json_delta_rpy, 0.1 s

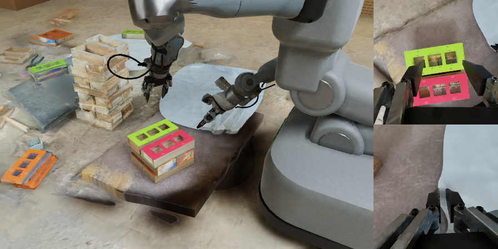R 391 -73 71, 61 15 -78, 8 -99 -14, 10. L 459 150 307, 31 -18 -93, -50 -86 0, 60. Camera -144 1025 927, 39 -72 -57, -88 -47 0

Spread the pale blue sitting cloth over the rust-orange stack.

{"right": {"grip": 0.30}}
